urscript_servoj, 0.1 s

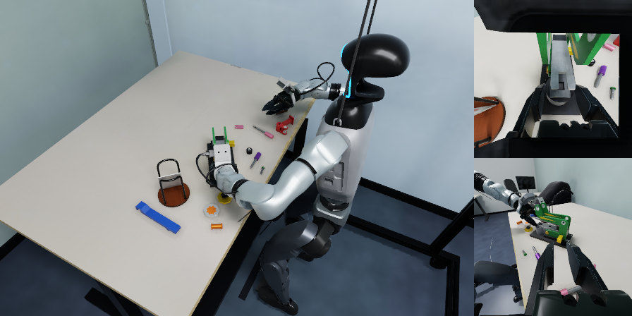R joints -5 -62 4 -14 50 7 47, 273 -109 143, 44 88 -17, 89 -45 0, 20. L joints -42 76 -62 -6 -62 1 -19, 306 132 69, 53 -67 -52, -78 -62 0, 48. Camera -94 711 843, 35 -59 -73, -86 -52 1
servoj([-0.0818, -1.0795, 0.0614, -0.2362, 0.8779, 0.1194, 0.8158]) # right
rq_move(194) # right
servoj([-0.7417, 1.3319, -1.0749, -0.0965, -1.0832, 0.0090, -0.3349]) # left
rq_move(107) # left

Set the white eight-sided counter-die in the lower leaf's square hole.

servoj([-0.6546, 1.4839, -1.0543, -0.1540, -1.1361, -0.0961, -0.3757]) # left
rq_move(48) # left
